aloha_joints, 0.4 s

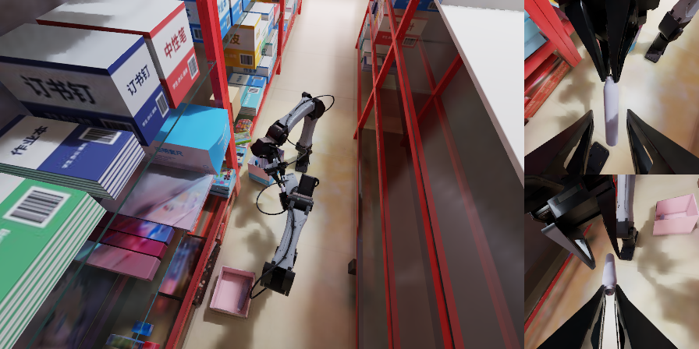R joints 58 86 73 -44 -51 -25, 75 47 240, -48 71 -52, 88 33 -35, 15. L joints -97 52 61 -66 -25 -33, 43 101 239, 35 -55 -76, -84 -54 1, 46. Camera 20 654 1130, 14 -58 -80, -97 -23 0
[-1.697, 0.901, 1.073, -1.159, -0.428, -0.575, 0.47, 1.008, 1.497, 1.274, -0.763, -0.896, -0.442, 0.16]

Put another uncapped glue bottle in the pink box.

[-1.656, 0.917, 1.013, -1.107, -0.388, -0.538, 0.47, 1.007, 1.487, 1.282, -0.755, -0.899, -0.438, 0.09]
